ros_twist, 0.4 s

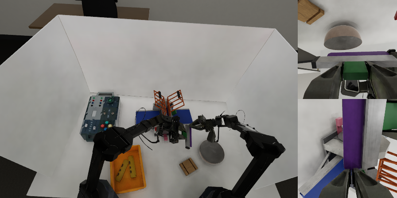R 397 -196 151, 11 82 -56, -2 57 82, 0. L 321 -145 176, -5 -74 -68, 99 -12 6, 32. Camera -73 63 980, 62 1 -78, 5 -100 3

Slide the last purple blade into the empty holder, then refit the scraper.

right_twist: {linear: {x: -0.019, y: 0.000, z: -0.001}, angular: {x: 0.00, y: 0.00, z: 0.00}}
right_gripper: {position: 0.000}
left_twist: {linear: {x: 0.000, y: 0.000, z: 0.000}, angular: {x: 0.00, y: 0.00, z: 0.00}}
left_gripper: {position: 0.000}
